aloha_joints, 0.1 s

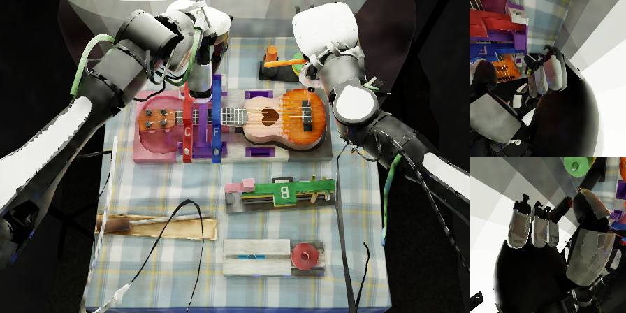R joints -17 -79 84 -97 -29 38, 605 -107 103, 17 49 -86, -98 -1 -20, 6, tips 41 90 67, 44 64 77, 26 79 3, 39 82 -12, 57 74 -22. L joints 3 -92 104 13 39 42, 562 64 116, -38 -29 -88, 92 -21 -33, 52, tips 21 -112 83, 23 -38 89, 19 -76 14, 35 -76 4, 52 -75 -7. Camera 151 -9 869, 34 3 -94, 1 -100 -3
[0.044, -1.611, 1.823, 0.233, 0.689, 0.736, 0.56, 0.021, -0.112, 0.083, 0.023, -0.038, 0.089, 0.019, -0.076, 0.014, 0.035, -0.076, 0.004, 0.052, -0.075, -0.007, -0.300, -1.383, 1.461, -1.698, -0.501, 0.669, 0.07, 0.041, 0.090, 0.067, 0.044, 0.064, 0.077, 0.026, 0.079, 0.003, 0.039, 0.082, -0.012, 0.057, 0.074, -0.022]

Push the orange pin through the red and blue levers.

[0.044, -1.619, 1.842, 0.223, 0.697, 0.744, 0.62, 0.021, -0.111, 0.082, 0.023, -0.038, 0.089, 0.019, -0.076, 0.014, 0.035, -0.076, 0.004, 0.052, -0.075, -0.007, -0.394, -1.416, 1.461, -1.872, -0.495, 1.047, 0.00, 0.041, 0.090, 0.067, 0.044, 0.064, 0.077, 0.026, 0.079, 0.003, 0.039, 0.082, -0.012, 0.057, 0.074, -0.022]
